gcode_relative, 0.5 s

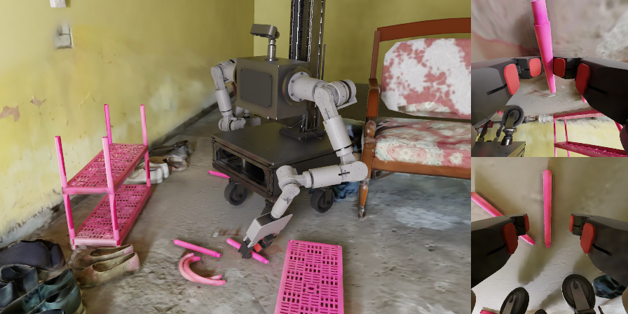R -226 -513 96, -1 1 -100, -94 34 2, 106. L 311 280 17, 4 -50 -86, 100 3 2, 3. Camera 1239 1547 1042, -52 -78 -34, -83 56 0

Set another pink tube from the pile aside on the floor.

T2 G91 G1 X-0.8 Y2.2 Z36.9 A-0.1 B-0.1 C0.1 S0.0
